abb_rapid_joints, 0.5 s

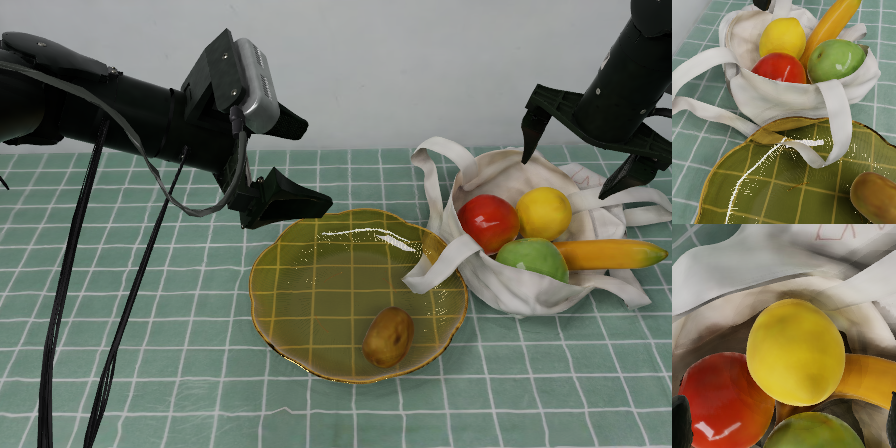R joints 4 119 -106 4 67 36, 471 -233 142, 22 9 -97, -50 -85 -19, 82. L joints -8 106 -78 -69 58 106, 400 51 215, 21 -82 -53, -97 -22 -6, 100. Camera 1 20 546, 70 1 -72, -1 -100 -2
T_ROB_R: MoveAbsJ [4.0,119.3,-106.0,3.8,67.0,36.3], vmax, fine, tool0;
T_ROB_R: g_MoveTo 82.3;
T_ROB_L: MoveAbsJ [-8.3,106.0,-78.1,-68.6,58.4,106.0], vmax, fine, tool0;
T_ROB_L: g_MoveTo 99.8;

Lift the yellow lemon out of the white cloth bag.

T_ROB_R: MoveAbsJ [4.0,119.3,-106.4,3.8,67.3,36.3], vmax, fine, tool0;
T_ROB_R: g_MoveTo 81.8;
T_ROB_L: MoveAbsJ [-9.1,110.2,-81.6,-72.2,60.9,110.0], vmax, fine, tool0;
